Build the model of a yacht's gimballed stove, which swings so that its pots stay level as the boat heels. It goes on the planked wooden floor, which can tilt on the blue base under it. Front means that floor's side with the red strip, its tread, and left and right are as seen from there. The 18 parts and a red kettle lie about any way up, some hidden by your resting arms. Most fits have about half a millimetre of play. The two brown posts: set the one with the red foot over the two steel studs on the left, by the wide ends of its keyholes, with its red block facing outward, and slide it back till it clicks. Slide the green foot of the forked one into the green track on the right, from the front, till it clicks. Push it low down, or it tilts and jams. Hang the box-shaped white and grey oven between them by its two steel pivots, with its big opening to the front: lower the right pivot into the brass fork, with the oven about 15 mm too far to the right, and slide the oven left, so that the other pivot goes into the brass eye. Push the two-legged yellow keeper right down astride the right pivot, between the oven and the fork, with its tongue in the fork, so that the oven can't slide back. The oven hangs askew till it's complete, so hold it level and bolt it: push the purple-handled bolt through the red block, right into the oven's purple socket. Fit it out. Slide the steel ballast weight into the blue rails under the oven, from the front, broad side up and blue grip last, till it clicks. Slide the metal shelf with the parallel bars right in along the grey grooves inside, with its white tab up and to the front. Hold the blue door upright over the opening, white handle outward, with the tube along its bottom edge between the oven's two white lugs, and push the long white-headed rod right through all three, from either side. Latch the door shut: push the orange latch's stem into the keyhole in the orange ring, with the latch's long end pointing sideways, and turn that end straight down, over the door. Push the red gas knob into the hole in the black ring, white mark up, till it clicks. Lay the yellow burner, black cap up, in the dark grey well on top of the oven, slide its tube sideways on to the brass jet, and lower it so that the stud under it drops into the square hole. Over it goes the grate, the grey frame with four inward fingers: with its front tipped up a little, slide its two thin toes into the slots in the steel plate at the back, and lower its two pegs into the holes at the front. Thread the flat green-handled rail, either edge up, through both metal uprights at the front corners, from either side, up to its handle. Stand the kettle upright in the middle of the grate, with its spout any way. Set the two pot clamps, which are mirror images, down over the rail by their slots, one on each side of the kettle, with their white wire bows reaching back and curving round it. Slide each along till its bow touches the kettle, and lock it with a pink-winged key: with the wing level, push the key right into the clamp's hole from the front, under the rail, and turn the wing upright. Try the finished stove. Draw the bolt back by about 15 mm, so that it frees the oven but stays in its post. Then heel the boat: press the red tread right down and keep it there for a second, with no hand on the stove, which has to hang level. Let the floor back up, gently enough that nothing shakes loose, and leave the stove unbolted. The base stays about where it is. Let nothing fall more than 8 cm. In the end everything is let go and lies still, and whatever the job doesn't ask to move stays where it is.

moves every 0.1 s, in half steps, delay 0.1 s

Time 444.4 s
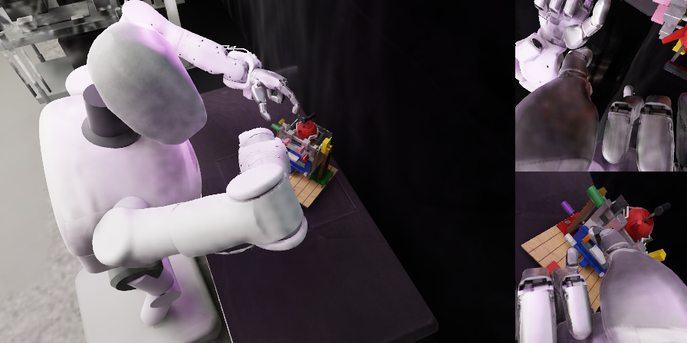C556 R506708418501535594531411533028e501620319 L515687434527554420596475515068e410647489

R472492485512508557500
R471492487512510559500
R473492489512510559500
R477494488514510559500e512556459 Le494514501
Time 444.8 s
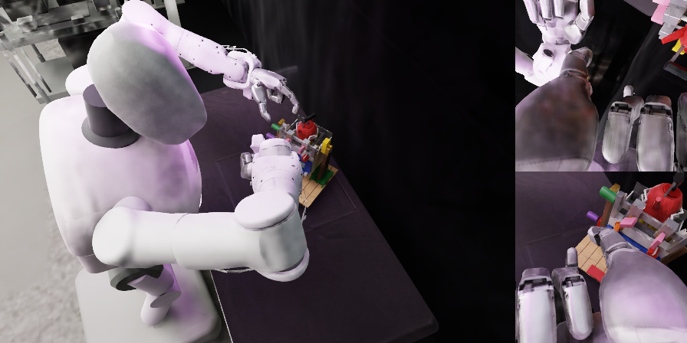C556 R499706415493525597568431523027e503627310 L515686434527554420596475515068e410648489

R483496492516512557500e512566459 Le494516503
R489500495514514557500
R496500500516516557500
R502502502517518555500
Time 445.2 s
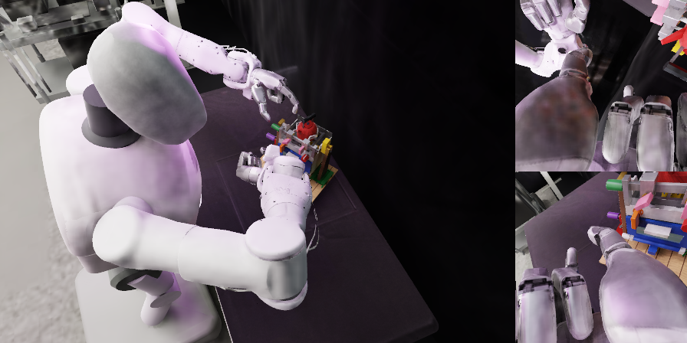C556 R496706414495512599593464509027e505641303 L515687434527554420596475515068e409649489

R511506507517520555500e484670435
R521512506517524555500
R525514510517526553500
R527514513519526552500
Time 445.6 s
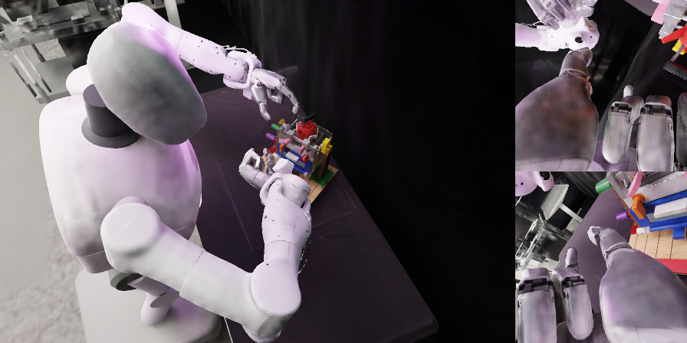C556 R499706416509498600600504491027e501670294 L515686434527554420596474515068e409649489

R528512515519526552500e454604500 Le494514501
R528516515517526553500 Le494516501
R528514517519526550500
R528512519519526550500
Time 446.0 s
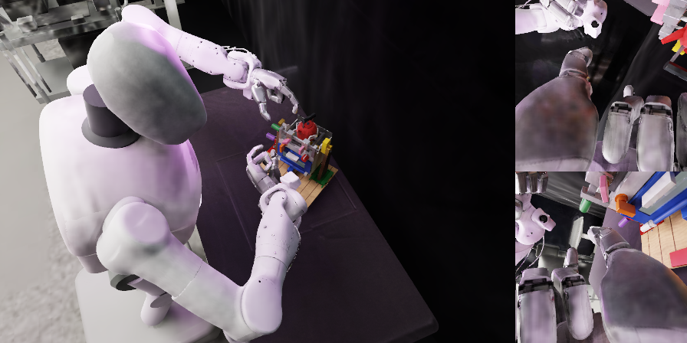C556 R506709419531492595587543476027e492690294 L515687434527554420596475515068e409651489

R528512517519526552500
R530510517519526552500e454562523
R528512517519526550500
R528512519519526550500
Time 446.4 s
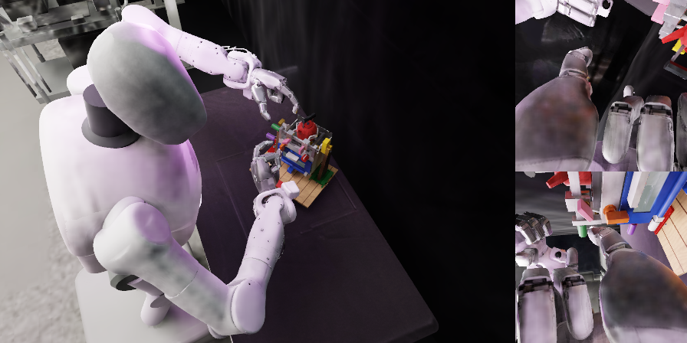C556 R512711423551495586558576470027e484702298 L515686434527554420596474515068e409651489

R521508514514520539500
R513506509510512525500e454540521
R506502503505506512500e463532514
Le496510500
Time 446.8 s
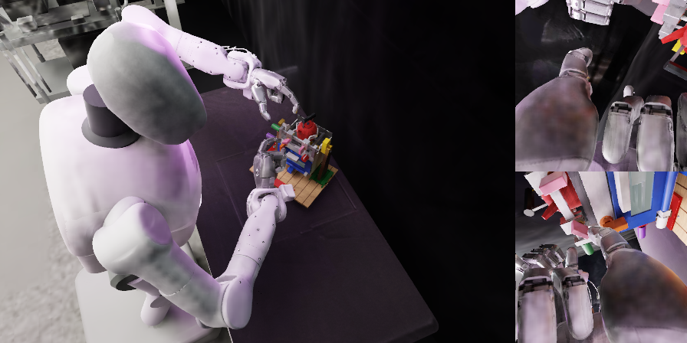C556 R516713426562501578533590472027e477710303 L515686434527554420596474515068e408651489

Le496510500
hold
hold
hold
